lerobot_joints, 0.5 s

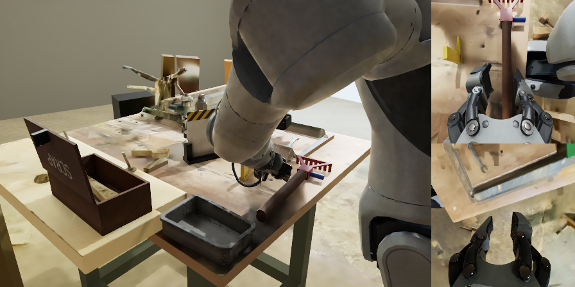R joints -115 62 73 -81 -23 -57 -31, 439 -394 199, 12 40 -91, 96 -28 0, 33. L joints 16 6 17 -131 53 -33 2, 210 185 76, 11 -76 -64, -99 -14 1, 38. Camera -155 789 427, 64 -67 -37, -73 -69 0
{"right_j1.pos": -115.3, "right_j2.pos": 62.3, "right_j3.pos": 73.3, "right_j4.pos": -81.1, "right_j5.pos": -23.1, "right_j6.pos": -57.3, "right_j7.pos": -30.5, "right_grip.pos": 28, "left_j1.pos": 16.3, "left_j2.pos": 6.1, "left_j3.pos": 16.8, "left_j4.pos": -130.7, "left_j5.pos": 52.8, "left_j6.pos": -32.5, "left_j7.pos": 1.8, "left_grip.pos": 32}

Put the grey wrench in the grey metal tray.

{"right_j1.pos": -115.3, "right_j2.pos": 62.3, "right_j3.pos": 73.3, "right_j4.pos": -81.1, "right_j5.pos": -23.1, "right_j6.pos": -57.3, "right_j7.pos": -30.5, "right_grip.pos": 28, "left_j1.pos": 13.9, "left_j2.pos": -5.2, "left_j3.pos": 14.3, "left_j4.pos": -132.8, "left_j5.pos": 42.2, "left_j6.pos": -25.3, "left_j7.pos": -9.5, "left_grip.pos": 30}
